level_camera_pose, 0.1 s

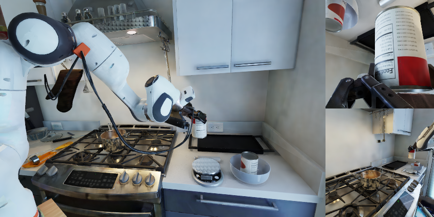R 164 274 764, 62 66 43, -58 1 81, 76. Camera 566, -2 25 97, 100 7 0
R541569441562566543442501581076

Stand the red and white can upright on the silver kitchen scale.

R545569434564566540446501584037
